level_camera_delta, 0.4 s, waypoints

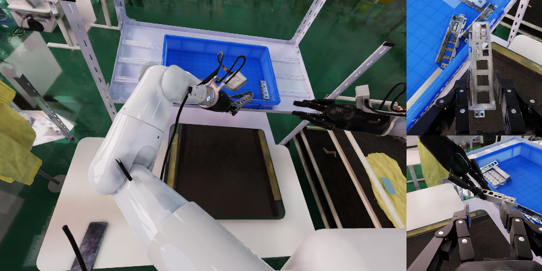R 379 422 403, -89 28 35, 36 -2 93, 37. L 214 541 494, 60 64 49, 61 3 -79, 27. Camera 938, 13 84 53, 99 -16 0

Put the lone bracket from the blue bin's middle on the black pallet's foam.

R499539636477541475499 L524632466496504500473
